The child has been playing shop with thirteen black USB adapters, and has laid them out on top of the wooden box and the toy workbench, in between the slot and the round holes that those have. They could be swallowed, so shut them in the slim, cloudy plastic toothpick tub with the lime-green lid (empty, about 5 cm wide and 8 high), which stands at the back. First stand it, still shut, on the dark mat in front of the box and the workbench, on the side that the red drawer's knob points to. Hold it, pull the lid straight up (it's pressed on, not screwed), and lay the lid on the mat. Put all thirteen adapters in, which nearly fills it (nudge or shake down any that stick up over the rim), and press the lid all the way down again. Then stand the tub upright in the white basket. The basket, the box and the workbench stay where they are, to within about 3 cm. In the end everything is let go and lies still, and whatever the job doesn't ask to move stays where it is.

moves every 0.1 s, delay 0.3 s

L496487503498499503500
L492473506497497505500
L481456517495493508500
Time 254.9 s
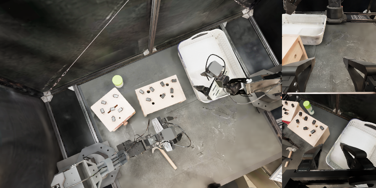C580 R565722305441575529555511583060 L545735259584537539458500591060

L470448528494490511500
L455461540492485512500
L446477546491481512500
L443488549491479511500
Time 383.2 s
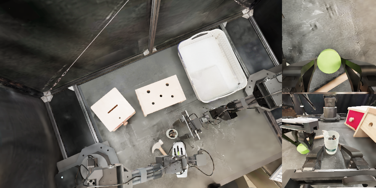C580 R540755246412524459458503591046 L550762222527596501491501600049

R502503501 L490448528502491491490
R502503501 L482468541503487489490
R502503501 L475485546503485489490
R502503501 L475494546503484488490
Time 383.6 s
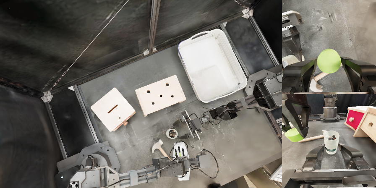C580 R540755246412524459458503591046 L548744224529596502488501599049

R502503501 L476497544502485489490
R502503501 L486501532502489492490
R502503501 L495506522501493494490
R502503501 L504509511501498497490
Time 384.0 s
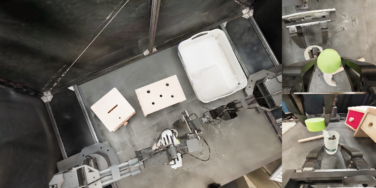C580 R540755246412524459458503591046 L540739240539591511471501596049

R502503501 L507511506
R502503501 L506509503
R502503501 L504504502
R502503501 L503502501
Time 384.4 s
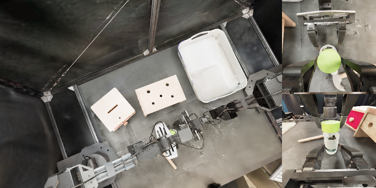C580 R540755246412524459458503591046 L537741247544588516464501593048

R502503501 L503501501
R502503501 L502500501
R502503501 L502500501
R502503501
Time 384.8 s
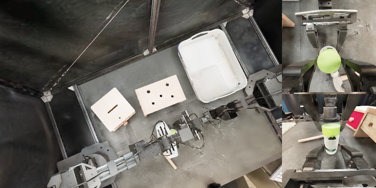C580 R540755246412524459458503591046 L538743247544589516464501593048

R502503501
R502503501 L502499501
R502503501 L502499500
R502503501 L502499500
R502503501 L502499500
R502503501
R502503501
R502503501
R502503501 L503499501
R502503501 L505500502
R502503501 L506500502
R502503501 L506501502
R502503501 L503502501499500503490
R502503501 L502502501497500506490
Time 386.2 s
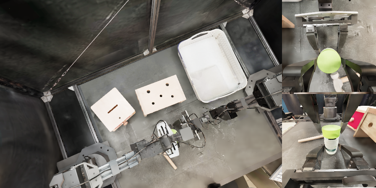C580 R540755246412524459458503591046 L539743248544588516464501593048

R502503501 L502501500497500507490
R502503501 L502500501497500507490
R502503501 L501501501497500508490
R502503501 L502501500496500508490
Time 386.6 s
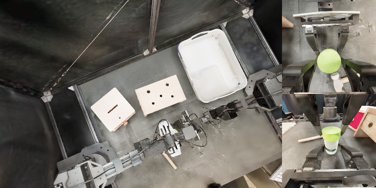C580 R540755246412524459458503591046 L540744249539591514464501593048

R502503501 L501503500497500506490
R502503501 L500504499498500503490
R502503501 L500502500
R502503501 L500504500500500501490
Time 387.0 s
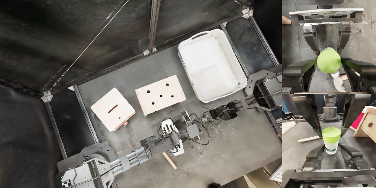C580 R540755246412524459458503591046 L540746249530595510464501593048

R502503501 L499506499500500502490
R502503501 L499505499
R502503501 L499505499499500501490
R502503501 L499507499499500502490
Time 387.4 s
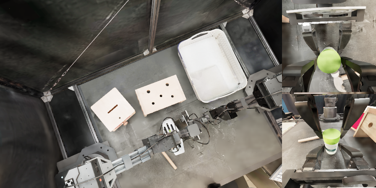C580 R540755246412524459458503591046 L540747249527596509464501593048

R502503501 L499506498
R502503501 L498509498
R502503501 L500500500500500500490
R502503501 L500500500
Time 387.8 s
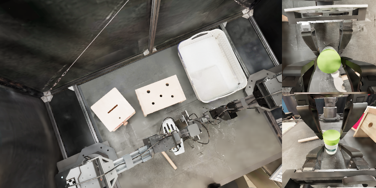C580 R540755246412524459458502591046 L540748249526596509464501593048

R502503501
R502503501
R502503501 L500502500500500500514
R502503501 L500502500500500500512
R502503501 L500502500500500500510
R502503501
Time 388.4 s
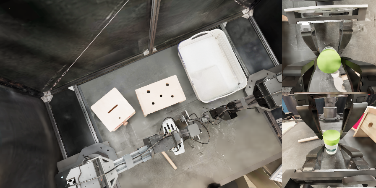C580 R540755246412524459458502591046 L540748249526596509464501593049

R502503501
R502503501
R502503501
R502503501 L499485500501500497500
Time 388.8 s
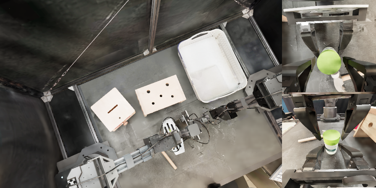C580 R540755246412524459458502591046 L540748249526596509464501593059

R502503501 L499469500502500494500
R502503501 L486456494501500496500
R502503501 L473451488500500500500
R502503501 L458450482499499504500
R502503501 L449452479498499505500
R502488501 L442459477498499505500
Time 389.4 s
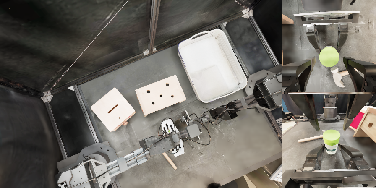C580 R540755246412524459458502591046 L538738248530595510464502593059

R501472501 L438468478498498505500
R501450500 L447478482499498504500
R498430500499500503490 L459485486499498503500
R498420499499500504490 L477494492
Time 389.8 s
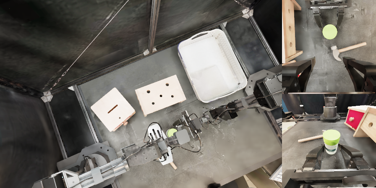C580 R541755246413527459458503591046 L521722242525596509463501593059

R499419499499500504490 L489501496
R503425514499503504490 L495504499
R505429528499505505490 L497504500
R509450551499510505490 L497503500
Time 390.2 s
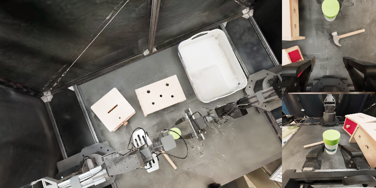C580 R541738247413529460459503591046 L509716238524597509461501592059

R513472568499513504490 L497503500
R515485576499516503490 L498503500
R516488577500516503490 L499502500
R517489576500517504490
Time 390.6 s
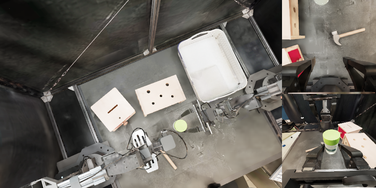C580 R544720258410528467466502594046 L509716237523597508461501592059

R517490576500518504490
R517491575500518504490
R517492576500519503490
R517492576500520503490
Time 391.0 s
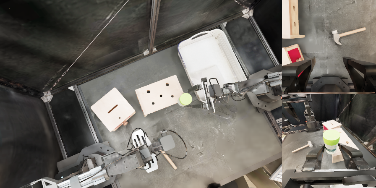C580 R550719285405528486486503599046 L508716237522597508461501592059

R517493575501520503490
R517493576501520503490
R518494576501521503490
R518497575501520503490
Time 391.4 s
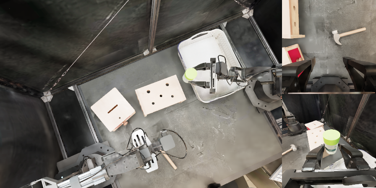C580 R556719312404528509510503599046 L508716237522597508461501592059

R517501572501519503490
R512516555501514502490
R507528538501510502490
R501536518502504502490
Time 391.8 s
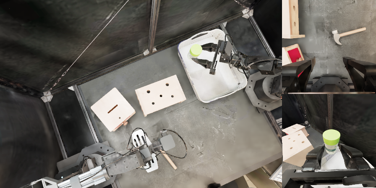C580 R562720338409527533535503594046 L508716237522597508461501592059

R500542507
R500544502
R500544501
R500539501
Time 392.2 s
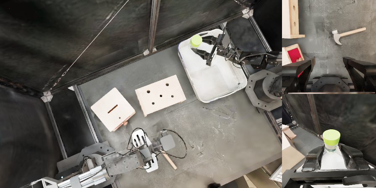C580 R565732351414527543545503589046 L508716237522597508461501592059

R500534501
R500523501
R499514501
R498508502
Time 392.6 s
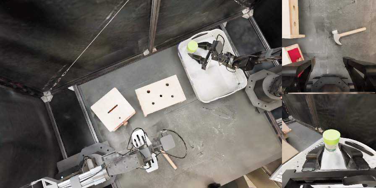C580 R565748351414527543545503589046 L508716237522597508461501592059

R497506502
R498504502
R499502502
R500502501
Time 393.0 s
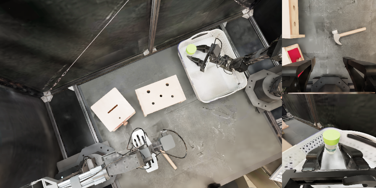C580 R565755351413526543545503589046 L508717237522597508461501592059

R500502501
R500502501
R501502500
R501502501
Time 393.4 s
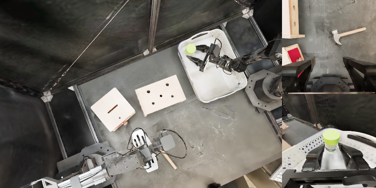C580 R565755351413524543545503589046 L508717237522597508461501592059

R501502501
R500501500500500500514
R500500500500500500514
R500500501500500500512
R499497501
R506486497
R514476494
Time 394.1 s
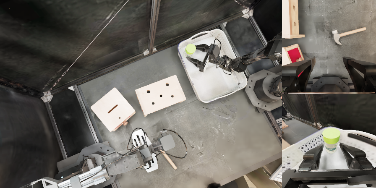C580 R565756351413525543545503589058 L508717237522597508461501592059

R516461492
R515454493
R511443494
R509435496
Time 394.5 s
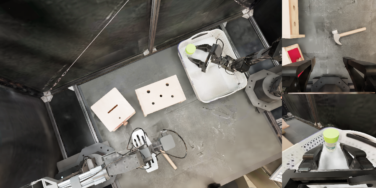C580 R568753350413526543545503589058 L508717237522597508461501592059

R506443497
R505454497
R502473498
R498483499
